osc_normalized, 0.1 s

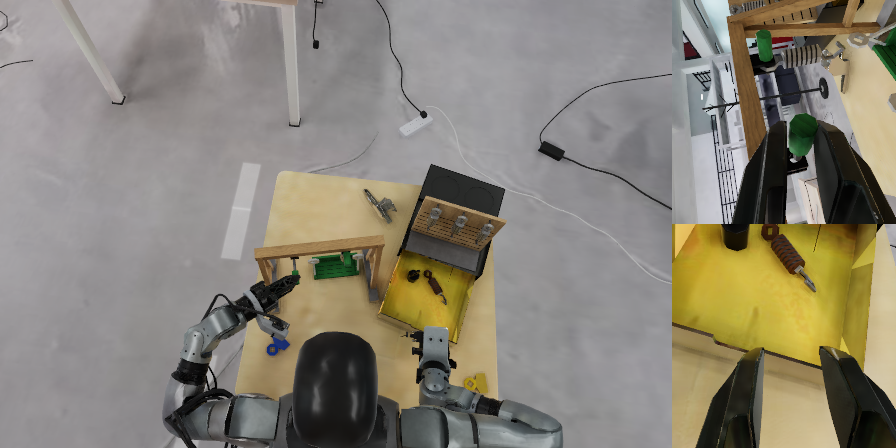R 196 -211 86, 76 -16 -63, -7 -98 16, 29. L 269 107 207, 63 -75 -22, -3 26 -97, 14. Camera 9 22 1073, 42 1 -91, 7 -100 2

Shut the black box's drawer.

[-0.011, 0.006, -0.013, 0.012, -0.023, -0.026, 0.28, 0.000, 0.000, 0.000, 0.000, 0.000, 0.000, 1.00]
